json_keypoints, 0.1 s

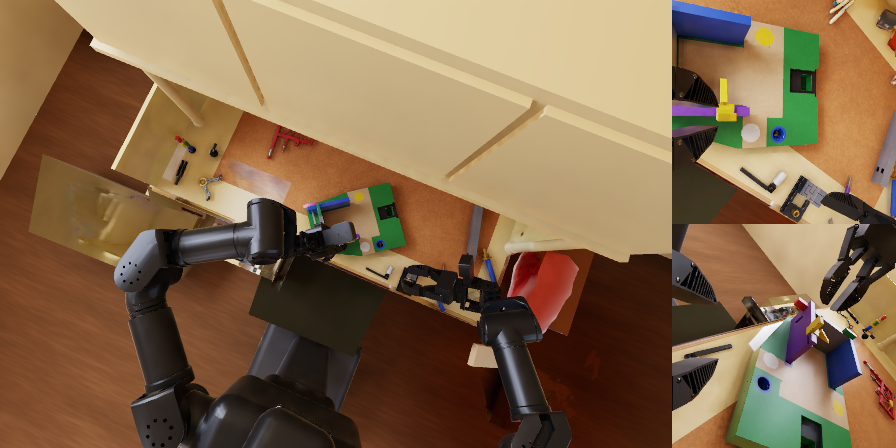R 456 -172 116, -12 87 -49, 79 -22 -58, 50. L 479 53 159, 28 -40 -87, -81 -58 1, 18. Camera 413 46 1126, 11 4 -99, 38 -93 0
{"right": {"points": [470.3, -276.0, 174.8, 428.4, -164.4, 136.7, 484.0, -179.7, 96.2]}, "left": {"points": [446.2, 101.8, 264.0, 464.1, 42.4, 159.5, 494.8, 64.3, 159.1]}}

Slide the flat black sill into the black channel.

{"right": {"points": [471.9, -286.0, 175.7, 430.1, -176.0, 133.6, 487.1, -190.8, 96.2]}, "left": {"points": [446.3, 101.7, 264.3, 464.2, 42.0, 160.0, 495.4, 64.3, 159.6]}}
